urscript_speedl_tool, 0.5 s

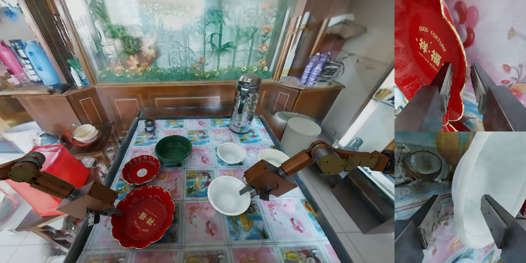R 185 546 316, -57 82 -1, -82 -57 -1, 36. L -274 557 247, 55 84 2, -84 55 0, 16. Base. Camera 597, 0 62 78, 100 0 0

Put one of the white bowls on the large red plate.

speedl(in_tool([0.002, 0.000, 0.002, 0.01, 0.01, 0.00]), a=5) # right
rq_move(236) # right
speedl(in_tool([0.001, -0.002, -0.004, 0.01, 0.01, -0.01]), a=5) # left
rq_move(213) # left
set_base([0.000, 0.000, 0.000])
